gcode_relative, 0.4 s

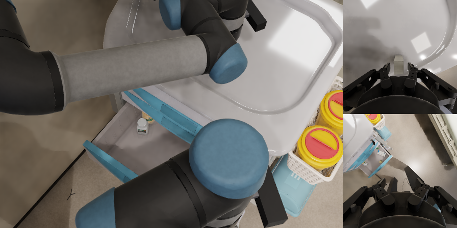R 328 -254 308, -2 1 -100, -66 -75 1, 85. L 767 -30 67, -1 1 -100, -50 -87 0, 52. Camera 174 -299 973, 38 27 -88, 58 -81 0

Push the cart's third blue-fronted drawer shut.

T2 G91 G1 X-0.1 Y-0.1 Z24.2 A0.0 B0.0 C0.0 S51.7
